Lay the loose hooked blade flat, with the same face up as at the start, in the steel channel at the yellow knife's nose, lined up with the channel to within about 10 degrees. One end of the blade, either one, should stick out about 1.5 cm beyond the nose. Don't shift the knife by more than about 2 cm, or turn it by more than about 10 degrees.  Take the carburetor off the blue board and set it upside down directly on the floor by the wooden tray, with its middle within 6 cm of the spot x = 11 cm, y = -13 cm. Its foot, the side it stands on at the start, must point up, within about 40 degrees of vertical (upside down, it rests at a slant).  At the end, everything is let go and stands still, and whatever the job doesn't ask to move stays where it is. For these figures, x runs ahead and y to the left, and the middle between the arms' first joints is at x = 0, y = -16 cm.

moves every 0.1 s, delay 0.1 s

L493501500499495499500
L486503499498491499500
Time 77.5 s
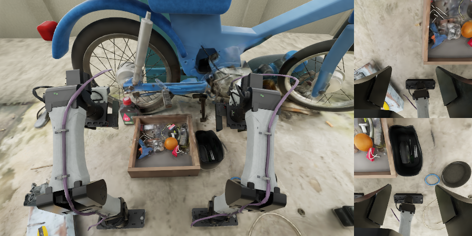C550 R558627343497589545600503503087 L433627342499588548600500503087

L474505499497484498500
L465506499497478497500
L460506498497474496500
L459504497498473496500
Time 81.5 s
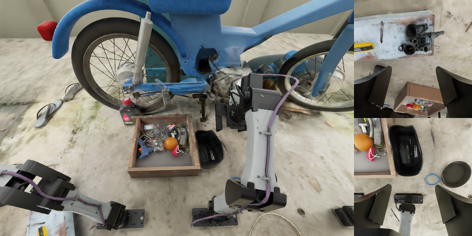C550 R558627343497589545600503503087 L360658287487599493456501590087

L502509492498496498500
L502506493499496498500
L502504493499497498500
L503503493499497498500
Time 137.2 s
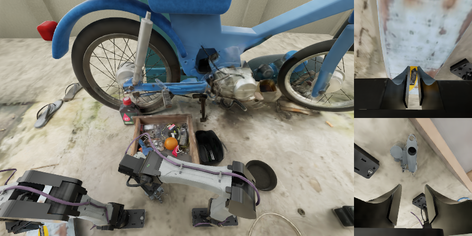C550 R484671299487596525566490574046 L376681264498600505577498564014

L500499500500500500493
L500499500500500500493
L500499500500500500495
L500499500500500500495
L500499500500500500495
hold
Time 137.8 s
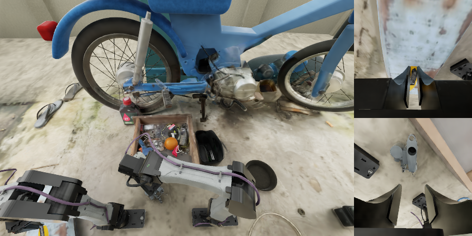C550 R484671299487596525566490574046 L376681264498600505577498564012

hold
hold
hold
L500499500500500500509
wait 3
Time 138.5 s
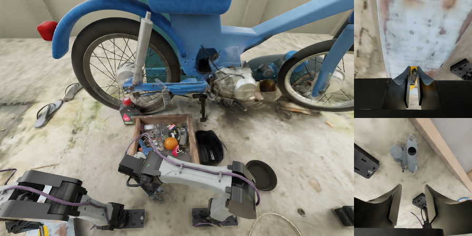C550 R484671299487596525566490574046 L376681264498600505577498564012

hold
L500499500500500500514
hold
L500500500500500500496
L500500500500500500489
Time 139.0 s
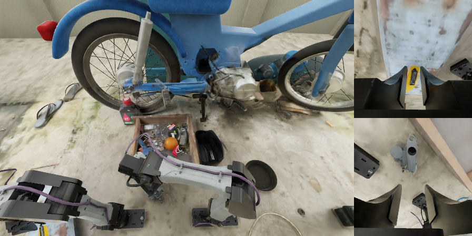C550 R484671299487596525566490574046 L376681264498600505577498564021

L500500500500500500493
hold
hold
hold
L500500500500500500511
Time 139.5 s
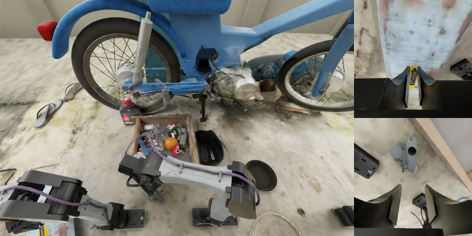C550 R484671299487596525566490574046 L376681264498600505577498564014

L500500500500500500511
L500500500500500500507
hold
hold
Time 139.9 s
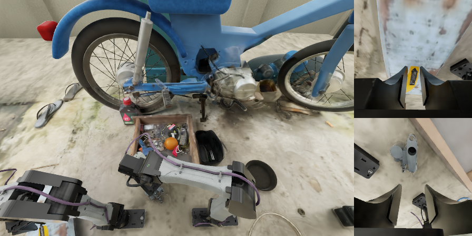C550 R484671299487596525566490574046 L376681264498600505577498564024

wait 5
L501499502500503500500
L501499504500506500500
L501499504500506500500
L502499502500505500500
L502499500500504500500
L502499499
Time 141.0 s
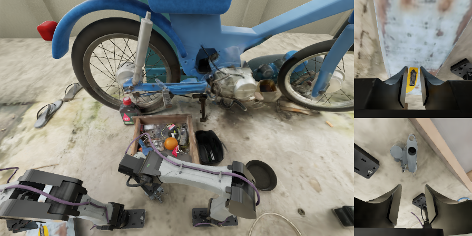C550 R484671299487596525566490574046 L375681265498600505579498561024

L502499499
L502499499
L502499499
L502499499
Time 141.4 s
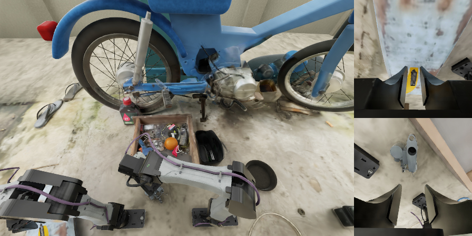C550 R484671299487596525566490574046 L375681265498600505580499560024

L502499500
L502499500
L502499500
L502499500
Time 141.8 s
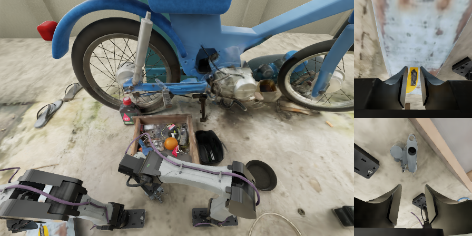C550 R484671299487596525566490574046 L376681265499600505581498559024

hold
hold
hold
hold
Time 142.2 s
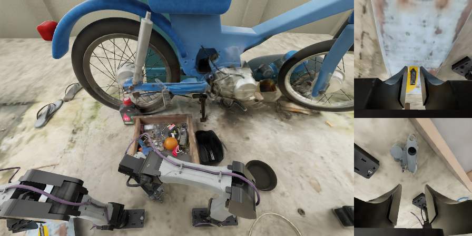C550 R484671299487596525566490574046 L376680265499600505581498559024

L500501500500499500494
L500502500500499500494
L500502500500499500490
L499501500500499500493
hold
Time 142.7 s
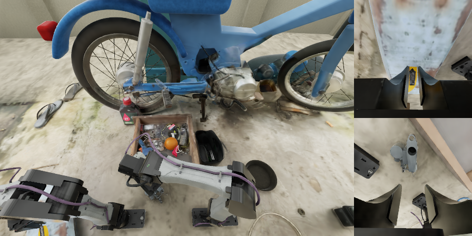C550 R484671299487596525566490574046 L376681265499600505581498559013

L498500500
hold
hold
L498500500500500500493
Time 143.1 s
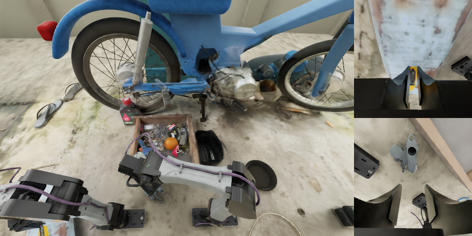C550 R484671299487596525566490574046 L376681265499600505581498559013

L498500500500500500493
hold
hold
hold
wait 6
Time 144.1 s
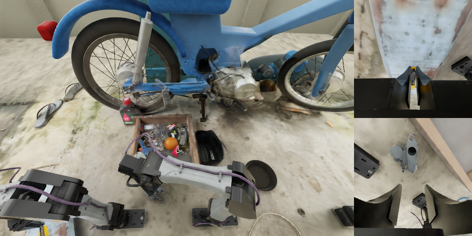C550 R484671299487596525566490574046 L376681265499600505581498559008

hold
hold
hold
hold
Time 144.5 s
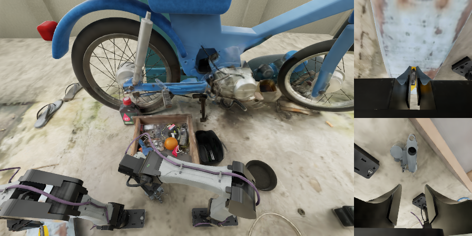C550 R484671299487596525566490574046 L376681265499600505581498559008

hold
hold
hold
L499500501
L499500502
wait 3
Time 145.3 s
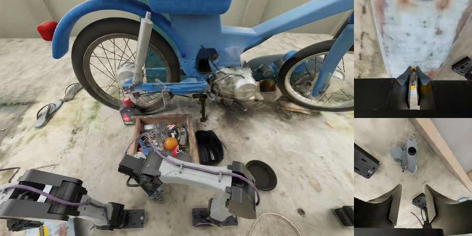C550 R484671299487596525566490574046 L376681265499600505581498559008

hold
hold
hold
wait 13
L500500500500500500520
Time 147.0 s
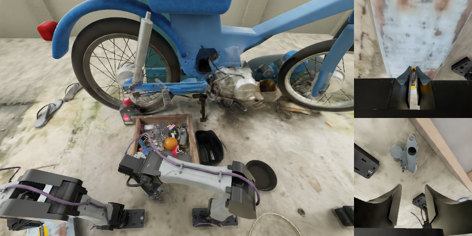C550 R484671299487596525566490574046 L376681266499600505581498559008

L500500500500500500519
L500500500500500500514
hold
hold
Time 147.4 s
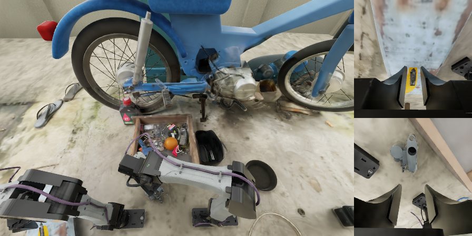C550 R484671299487596525566490574046 L376681266499600505581498559027

hold
L500495500
L499491501
L499482501500500502500
L499475501500500503500
L502468500500499504500
L503462499500499506500
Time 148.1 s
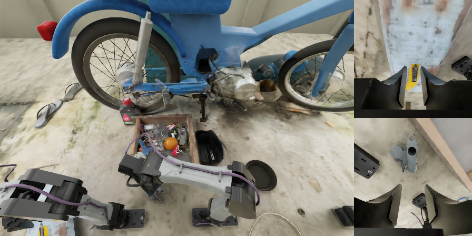C550 R484671299487596525566490574046 L374675266497600505581500559027

L506464499500499506500
L507468499500500506500
L508476499500500504500
L507482499500500503500
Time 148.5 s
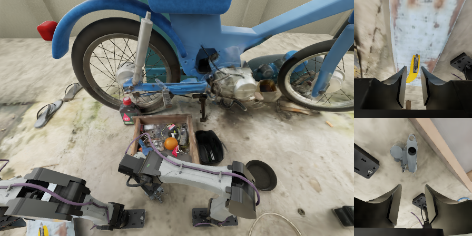C550 R484671299487596525566490574046 L374667266493600505581503559027

L505487499
L504489499500500503500
L503489499500500504500
L502489499500500504500
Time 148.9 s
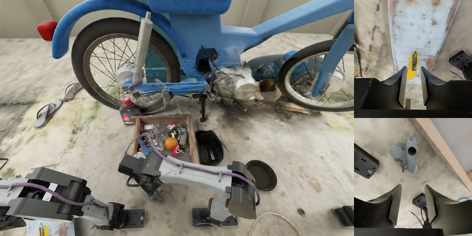C550 R484671299487596525566490574046 L375667266494600505581502559027

L502489499500500504500
L502490499500500504500
L501491500500500504500
L501495500
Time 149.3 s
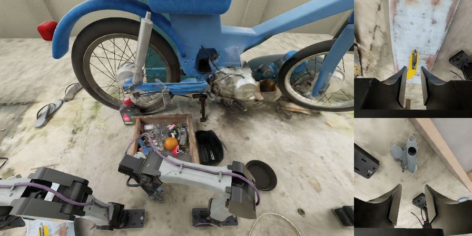C550 R484671299487596525566490574046 L375664266490599505581505559027

L500499500
hold
hold
hold
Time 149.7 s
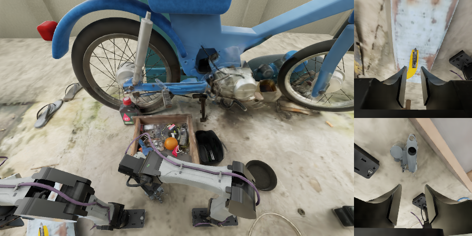C550 R484671299487596525566490574046 L375664266489599505580506559027

hold
hold
hold
hold
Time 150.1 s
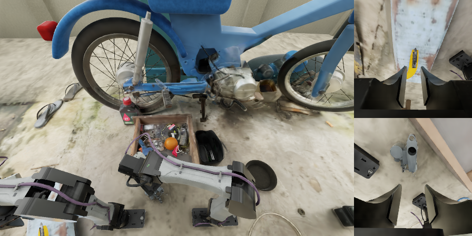C550 R484671299487596525566490574046 L375664266489599505580506559027

hold
hold
hold
hold
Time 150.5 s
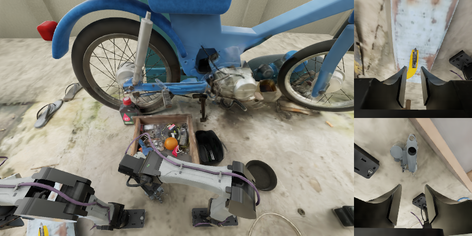C550 R484671299487596525566490574046 L375664266489599505580506559027

hold
hold
hold
hold
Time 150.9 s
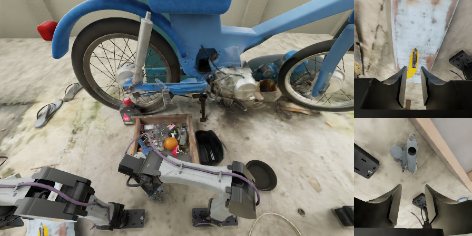C550 R484671299487596525566490574046 L375664266489599505580506559027

done
